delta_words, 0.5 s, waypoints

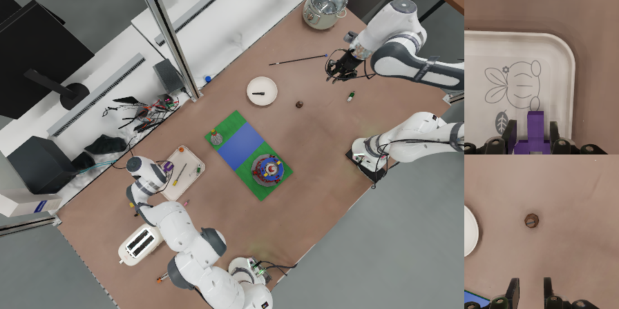R 469 833 473, -10 99 -11, 92 5 -40, 25. L -432 1141 54, -3 100 -6, -77 1 64, 32. Camera 1181, 0 99 14, 100 0 0

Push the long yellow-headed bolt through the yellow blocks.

R right 0 tipaway 0 close 1 L left 1 down 18 near 2 tipaway 1 tipleft 1 open 1
